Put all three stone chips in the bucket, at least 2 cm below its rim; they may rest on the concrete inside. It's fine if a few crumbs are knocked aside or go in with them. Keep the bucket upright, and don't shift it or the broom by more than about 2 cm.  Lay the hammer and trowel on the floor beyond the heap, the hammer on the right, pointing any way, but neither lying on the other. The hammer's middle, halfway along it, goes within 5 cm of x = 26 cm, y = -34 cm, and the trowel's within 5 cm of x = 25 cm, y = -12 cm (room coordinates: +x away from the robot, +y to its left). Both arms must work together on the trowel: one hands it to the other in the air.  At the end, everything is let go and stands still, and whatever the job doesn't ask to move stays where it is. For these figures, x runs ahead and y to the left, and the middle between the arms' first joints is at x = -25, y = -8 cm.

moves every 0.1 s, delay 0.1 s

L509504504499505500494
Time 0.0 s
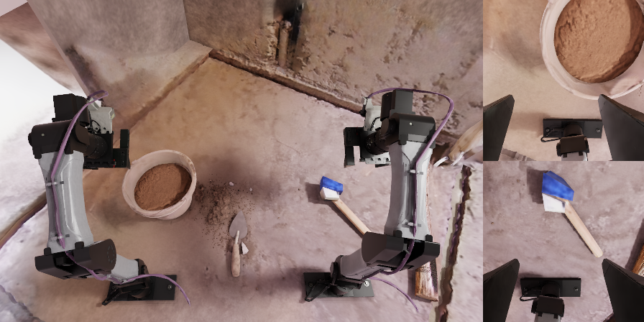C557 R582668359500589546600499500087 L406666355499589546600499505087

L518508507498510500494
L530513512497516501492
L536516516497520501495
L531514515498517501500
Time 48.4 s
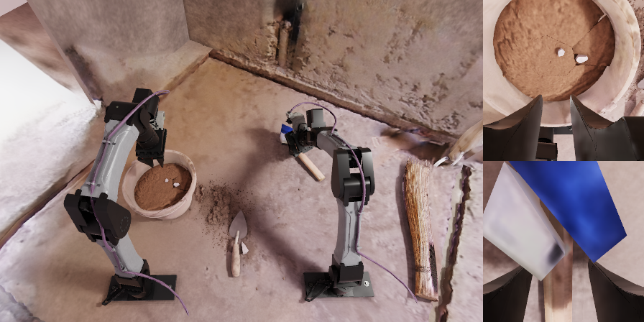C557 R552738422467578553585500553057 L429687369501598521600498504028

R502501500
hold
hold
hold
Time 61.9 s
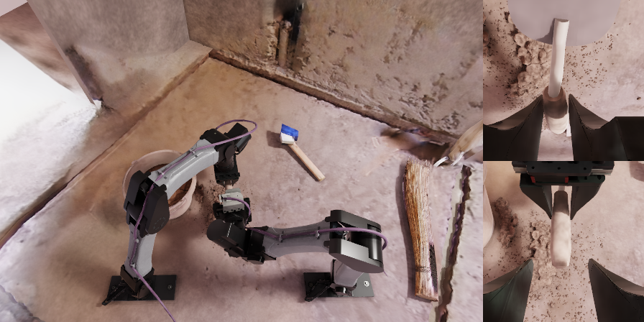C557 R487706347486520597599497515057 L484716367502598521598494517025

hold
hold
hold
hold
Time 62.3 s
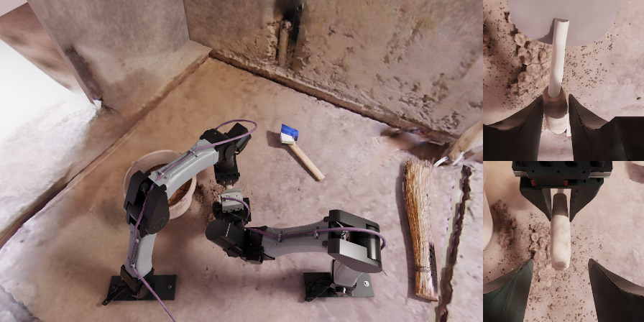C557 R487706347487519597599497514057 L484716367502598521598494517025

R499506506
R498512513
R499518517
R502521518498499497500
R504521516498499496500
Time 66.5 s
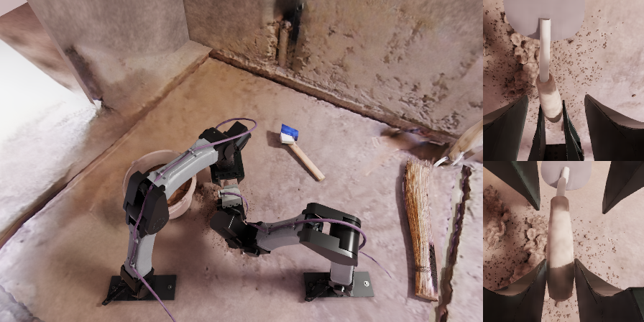C557 R485719355483524596598497518028 L485714368504598522598492516058

R500485505504504501490 L496506499
R500487504504504501490 L497496499500500501500
R499490503503502501490 L498487498501500500500
R499494502 L498472497503500499500
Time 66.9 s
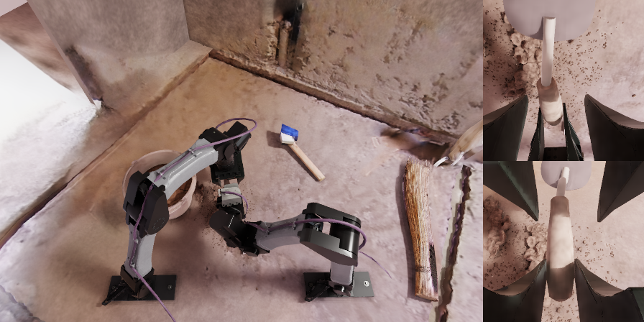C557 R486716356486520597599498514028 L485714367504598521598492517058

R499497500 L499459498504500497500
R498498500 L499461500505499497500
R498498500 L491463505504500497500
L481467508
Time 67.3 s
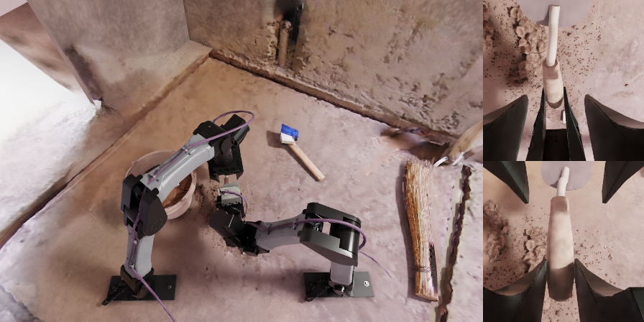C557 R486715357487519597599497514028 L485702367506597524598490517058

L483476507
R502502505498501501490 L477480514
R505505512497501501490 L472483515500503499500
R508507517496502501490 L466482518500504499500
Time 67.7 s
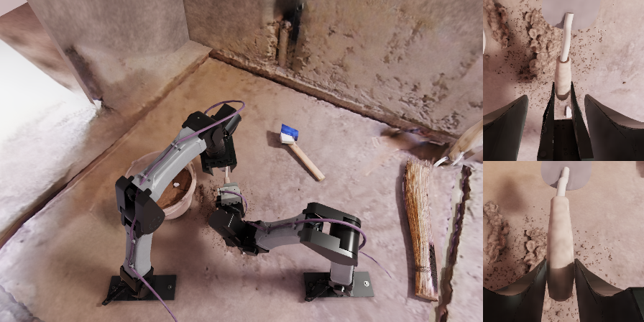C557 R486715358488520597599497513028 L477695370506597525598489519058

R512512526493503501490 L464481516500505499500
R513516531491503501490 L465480512501506499500
R512518533491502502490 L467481508501507499500
R512522533491502502490 L476481500501506499500
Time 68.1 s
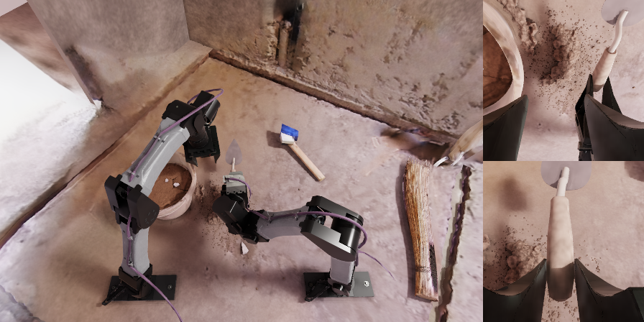C557 R492716369495525597600497506028 L464691375505597525598490519058

R512527532489501502490 L485481492502506499500
R512528533489501502490 L491482487502506499500
R508523524491500502490 L494486488502505500500
R508520524491500502490 L494491486500504501500
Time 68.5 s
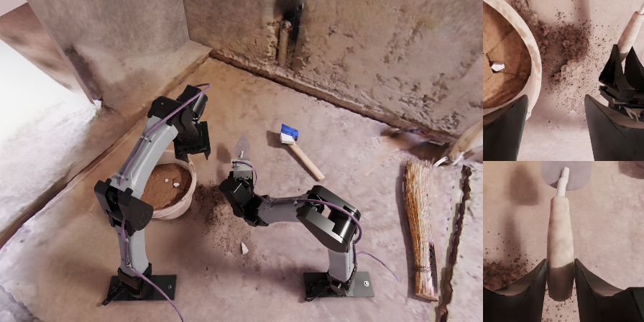C557 R498722381500532595600498501028 L460684373507596529598488516058

R510519527491500502490 L494495484499503501500
R513518532491502503490 L494496483499503502500
R512517524492501502490 L495497485499503502500
R506522515493500502490 L496499490498503502500
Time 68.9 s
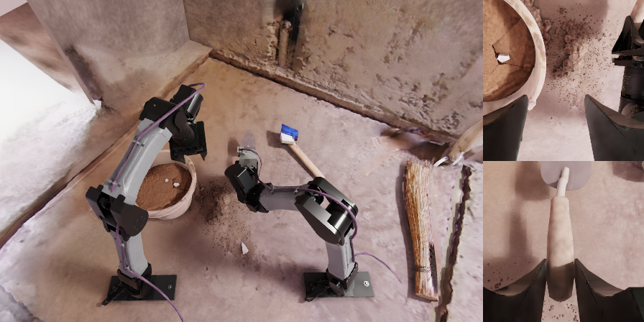C557 R503724391504538592600498497028 L459681370508595530598487515058

R501526509494498502490 L498504493497503502500
R501529507495498502490 L499505495498503502500
R502525506496499502490 L500505496498503502500
R501521503496499501490 L499505496498503502500
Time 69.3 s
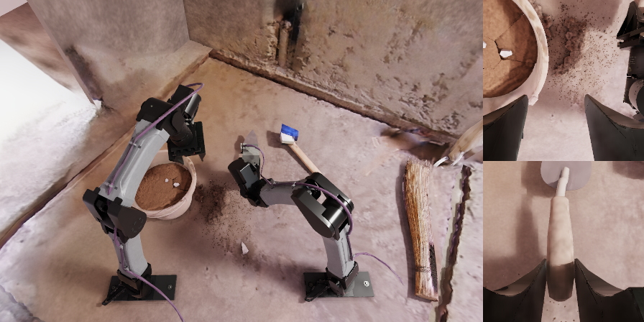C557 R504729394503541591600499497028 L458680369508595530598487516058

R500521500496499501490 L500505496498503502500
R499520500497499501490 L500505497498502502500
R499520500498499501490 L500503497
R500518499 L500502498
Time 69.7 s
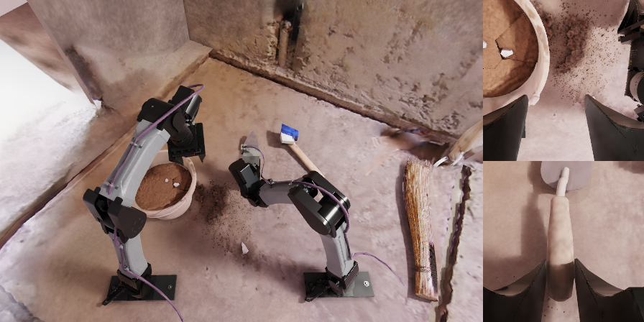C557 R503732395503541591600500497028 L458681369507596529598488514058

R501519498497499500490
R503521497496499500490
R503520496496499500490
R503519496496499500490
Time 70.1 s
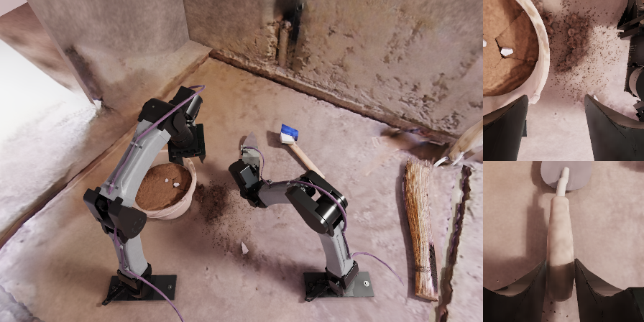C557 R503733395503541591600500497028 L458681368507596528598489513058

R503517496496499500490
R503517496496499500490
R503516496496499500490
R504516496496499500531
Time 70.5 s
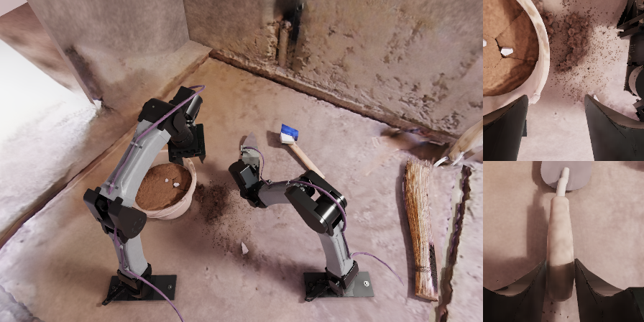C557 R503734395502541591600500497028 L458681368507596528598489513058

R504514496497499500531
R503511495497500500526
R503513493497499498500
R503513493497499498500
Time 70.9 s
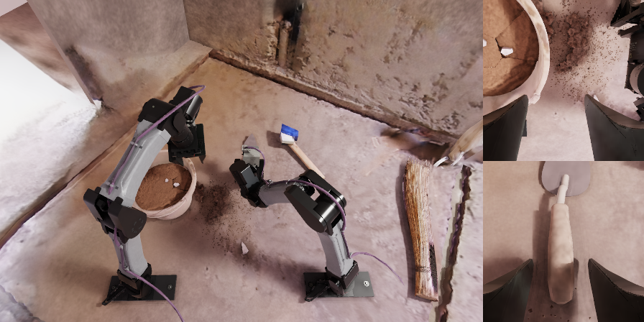C557 R503735395502541591600502497057 L458681368507596528598489513058

R502510494497499498500
R500505497
hold
hold
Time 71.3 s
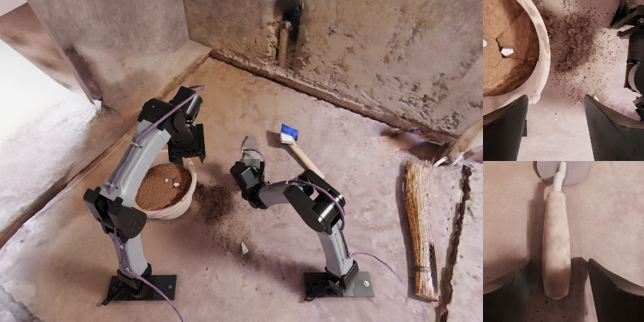C557 R504737394502543590600500497057 L458681368507596528598489514058

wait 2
R497490499501500501500
R495480498502500502500
R495466493503500503500
R494453490504500504500
R491450492506500505500
R497445490506500505500 L505505495
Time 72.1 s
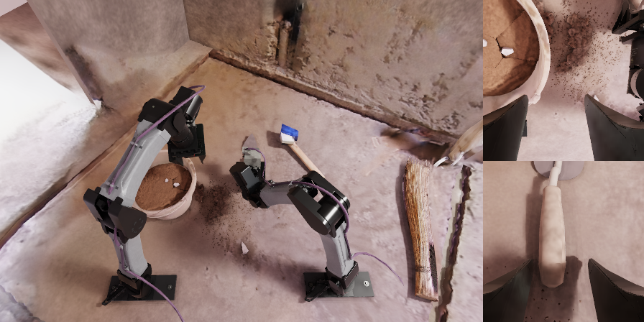C557 R504732391502545589600500498057 L458681368507596528598489514058

R507446486503502502500 L511510489
R508453489503502502500 L511509489
R514455500502502502500 L514506485502499499495
R525462507499502499500 L516506481503497499495
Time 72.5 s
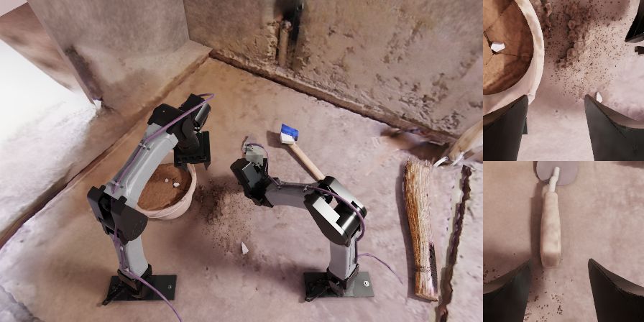C557 R507723386503548587600497498057 L462687365505597524599492512056

R530462512498502498500 L520509477503497500500
R530452517499501500500 L522512476502497500500
R525444518500500501500 L522514476503496499500
R522440516500498501500 L522515475503495499500
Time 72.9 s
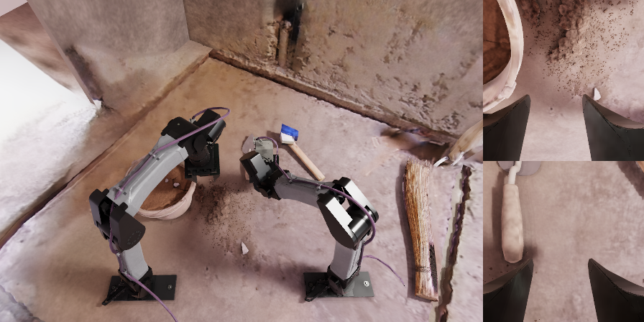C557 R520720387511559580599488495057 L470694356503597523599495510053

R513448515503498502500 L514508482503495499500
R510453514503498502500 L514509483503495498495
R511458512502498501500 L516512483504495498495
R514458512502498501500 L520517476503496499500
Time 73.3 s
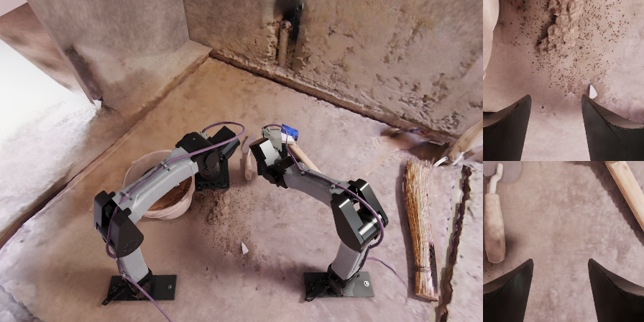C557 R526714389512564576599485497057 L476700349501597523599497510049

R510459513504498502500 L515511482502496498500
R503462511506498503500 L514511483502496498500
R498465510507498503500 L516513483503496498500
R497468509508499503500 L520518476502497498500
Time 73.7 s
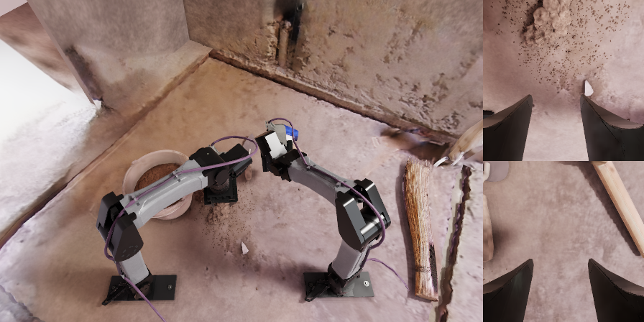C557 R529712390512566574599484498057 L482707341499597523599498510049

R498468509508499503500 L515513483502496498500
R498468509508500503500 L515513483502495498495
R498468509508500503500 L518516482502495498495
R499472508507500503500 L522521475501497499500
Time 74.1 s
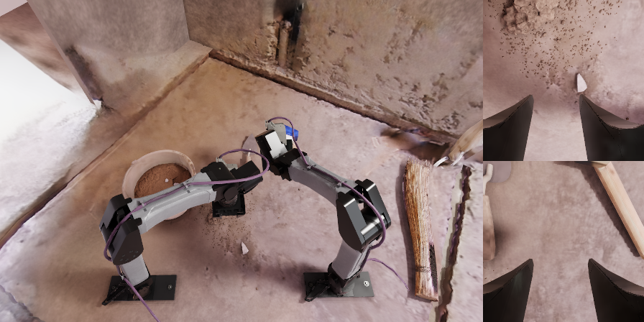C557 R529708391511564576599486498057 L488712334500597524599497510044

R501483505505500502500 L516518482501497500500
R502494502 L515522483501496500500
R501501501 L514523484501496500500
R500503500 L514523482501496500500
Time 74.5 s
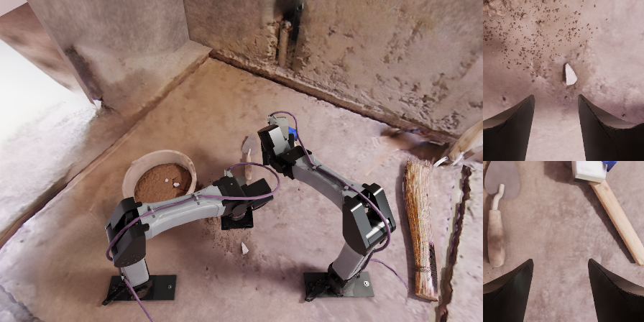C557 R529703392509561578599488498057 L494717326501597525599497510044

R500503500 L512521484500496501500
R501503500 L509516490501496500500
R501503499 L507515494501497500500
R501503499 L505515497501497500500
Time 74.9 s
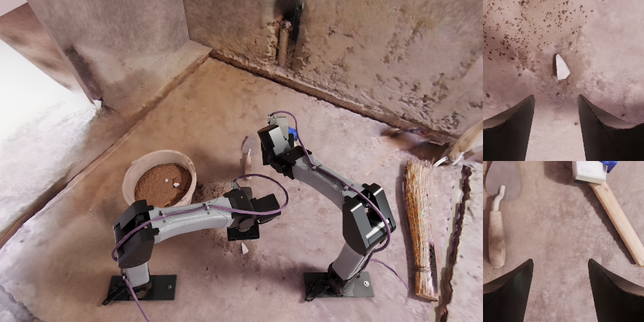C557 R528703392509561579599488498057 L498722321500597525599497510044

R501503499 L503515498
R501503499 L502515498
R501503499 L502514498
R501503499 L502513498
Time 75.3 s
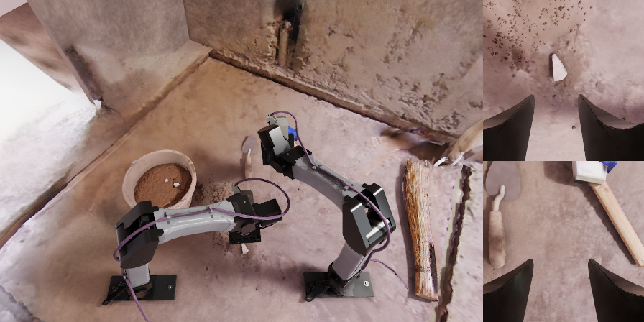C557 R528703392509561579599488498057 L499725320500597525599497511044

R501503499 L502513498
R501503499 L502511498
R501503499 L501509500
R501503499 L501507501
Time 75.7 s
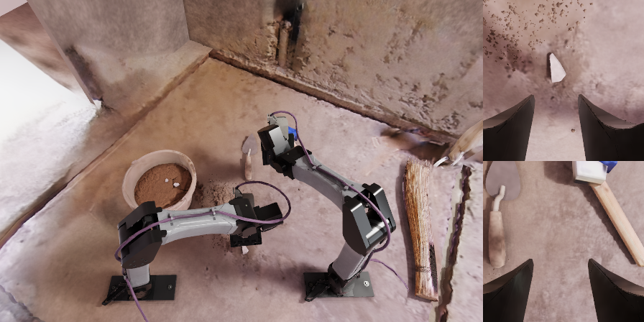C557 R528703392509561579599488498057 L499727319499597525599498511044

R501503499 L501506501
R501503499 L501506501
R501502499 L500506501
L499505501
